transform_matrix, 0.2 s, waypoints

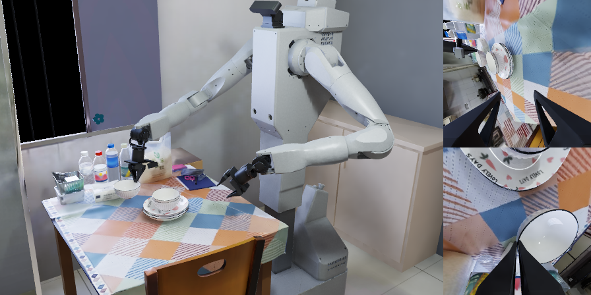R 705 -176 113, 18 9 -98, 88 44 20, 4. L 468 192 152, 46 -58 -67, -42 52 -74, 59. Base. Camera 1305 1521 911, -50 -80 -34, -85 53 0
right matrix: -0.446 0.877 0.180 0.705 0.895 0.437 0.091 -0.176 0.001 0.201 -0.980 0.113; gripper: 0.004
left matrix: -0.778 -0.424 0.464 0.468 -0.629 0.523 -0.576 0.192 0.002 -0.739 -0.673 0.152; gripper: 0.059
base: 0.000 0.000 0.000

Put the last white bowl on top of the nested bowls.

right matrix: -0.443 0.881 0.167 0.695 0.896 0.435 0.086 -0.170 0.003 0.187 -0.982 0.143; gripper: 0.000
left matrix: -0.778 -0.424 0.464 0.468 -0.629 0.523 -0.576 0.192 0.002 -0.739 -0.674 0.152; gripper: 0.060
